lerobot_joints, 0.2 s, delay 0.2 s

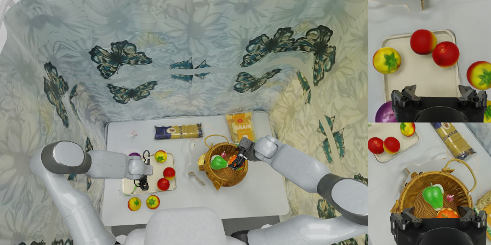R joints 97 41 -156 118 82 -22 -27, 385 -275 228, 15 28 -95, 87 -49 0, 89. L joints -58 -69 130 -117 -75 23 6, 338 152 105, 4 -10 -99, -100 4 -5, 89. Camera 76 -46 1386, 41 -1 -91, -6 -100 -2
{"right_j1.pos": 96.6, "right_j2.pos": 41.1, "right_j3.pos": -155.5, "right_j4.pos": 118.0, "right_j5.pos": 81.7, "right_j6.pos": -22.0, "right_j7.pos": -26.7, "right_grip.pos": 99, "left_j1.pos": -58.3, "left_j2.pos": -69.4, "left_j3.pos": 129.8, "left_j4.pos": -117.1, "left_j5.pos": -75.3, "left_j6.pos": 23.3, "left_j7.pos": 5.7, "left_grip.pos": 99}

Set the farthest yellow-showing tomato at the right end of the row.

{"right_j1.pos": 96.6, "right_j2.pos": 41.1, "right_j3.pos": -155.5, "right_j4.pos": 118.0, "right_j5.pos": 81.7, "right_j6.pos": -22.0, "right_j7.pos": -26.7, "right_grip.pos": 100, "left_j1.pos": -51.2, "left_j2.pos": -71.6, "left_j3.pos": 121.3, "left_j4.pos": -95.0, "left_j5.pos": -85.8, "left_j6.pos": 27.0, "left_j7.pos": 16.3, "left_grip.pos": 100}
